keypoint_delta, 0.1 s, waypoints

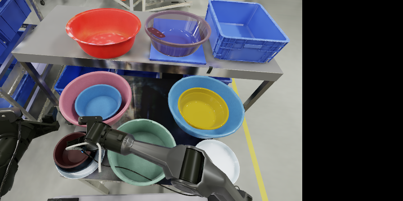R -212 614 231, -39 90 21, -91 -33 -25, 6. L -329 418 253, -16 34 93, -99 -3 -16, 85. Camera 701, 4 80 60, 100 -4 0

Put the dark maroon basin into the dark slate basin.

R502503500496499499506503502 L500500500500499502500500501
